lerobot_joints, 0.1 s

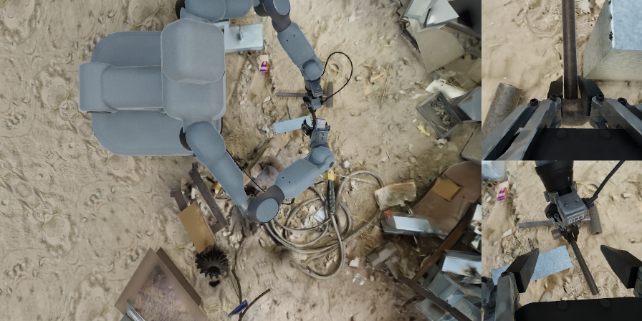R joints -2 40 -60 80 33 -11 -47, 476 -135 220, 4 57 -82, 100 -8 0, 83. L joints 13 -74 65 -51 -41 14 24, 498 -81 62, 14 -56 -81, -97 -26 1, 20. Camera 162 -244 2022, -2 -4 -100, 100 -2 -2
{"right_j1.pos": -1.7, "right_j2.pos": 39.8, "right_j3.pos": -59.9, "right_j4.pos": 79.6, "right_j5.pos": 32.6, "right_j6.pos": -11.2, "right_j7.pos": -47.3, "right_grip.pos": 82, "left_j1.pos": 12.8, "left_j2.pos": -74.4, "left_j3.pos": 65.2, "left_j4.pos": -51.4, "left_j5.pos": -41.4, "left_j6.pos": 14.2, "left_j7.pos": 24.2, "left_grip.pos": 19}

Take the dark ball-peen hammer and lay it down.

{"right_j1.pos": -1.7, "right_j2.pos": 39.9, "right_j3.pos": -60.1, "right_j4.pos": 79.4, "right_j5.pos": 32.5, "right_j6.pos": -11.3, "right_j7.pos": -47.3, "right_grip.pos": 83, "left_j1.pos": 13.4, "left_j2.pos": -75.7, "left_j3.pos": 65.4, "left_j4.pos": -48.9, "left_j5.pos": -41.0, "left_j6.pos": 12.6, "left_j7.pos": 24.6, "left_grip.pos": 3}
